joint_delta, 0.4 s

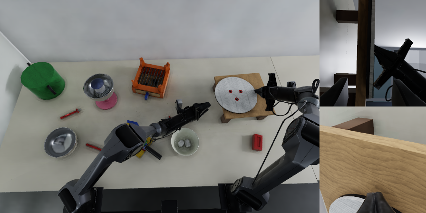R joints -35 117 -79 48 47 19, 435 -473 109, 58 23 -78, -81 2 -59, 0. L joints -49 146 -86 17 -58 -101, 365 -217 97, 44 -90 1, 0 1 100, 39. Camera -1 -2 857, 44 0 -90, -2 -100 -1

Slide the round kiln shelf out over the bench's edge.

R529481536502485511500 L500500500500500500501
